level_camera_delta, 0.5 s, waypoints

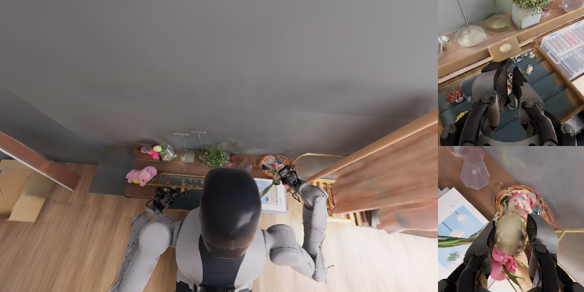R 395 1010 330, -33 60 72, 76 -28 58, 34. L -268 1107 235, 53 32 79, 83 -1 -56, 0. Camera 1316, 1 89 45, 100 -1 0

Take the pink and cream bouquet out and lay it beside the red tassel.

R516524480495505510466 L500496507500500500500
